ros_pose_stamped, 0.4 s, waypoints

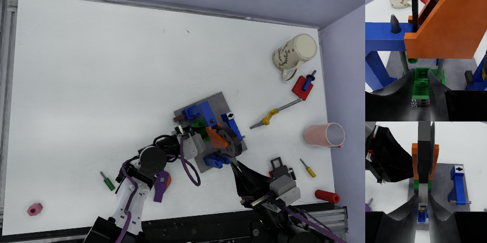R 245 -59 204, 88 39 -26, 42 -91 4, 12. L 341 -6 113, 40 -92 3, -92 -40 0, 18. Camera 297 199 700, 12 -23 -97, -2 -97 23
right_pose: {position: {x: 0.2454, y: -0.0591, z: 0.2038}, orientation: {x: -0.773, y: -0.181, z: -0.597, w: 0.114}}
right_gripper: {position: 0.0116}
left_pose: {position: {x: 0.3405, y: -0.0057, z: 0.1126}, orientation: {x: 0.582, y: -0.384, z: 0.600, w: 0.391}}
left_gripper: {position: 0.0179}

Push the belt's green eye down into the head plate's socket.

right_pose: {position: {x: 0.2492, y: -0.0566, z: 0.2149}, orientation: {x: -0.766, y: -0.166, z: -0.609, w: 0.125}}
right_gripper: {position: 0.0000}
left_pose: {position: {x: 0.3267, y: 0.0174, z: 0.1206}, orientation: {x: 0.580, y: -0.387, z: 0.600, w: 0.392}}
left_gripper: {position: 0.0176}
